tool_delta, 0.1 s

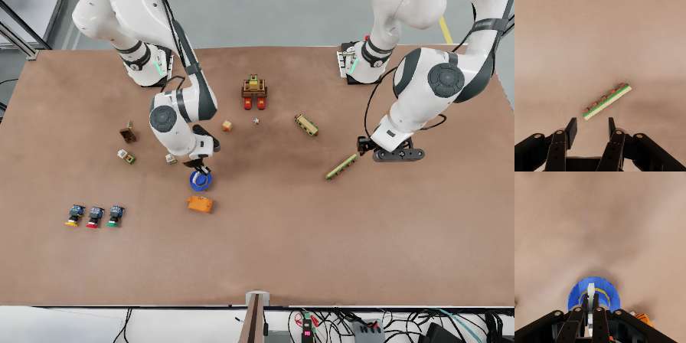R -234 845 305, 3 100 -4, 75 -5 -66, 9. L 361 725 323, -1 100 0, -100 -1 -2, 46. Camera 928, -2 94 33, 100 2 0

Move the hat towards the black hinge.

R509489469502502501492 L500500500500500500499
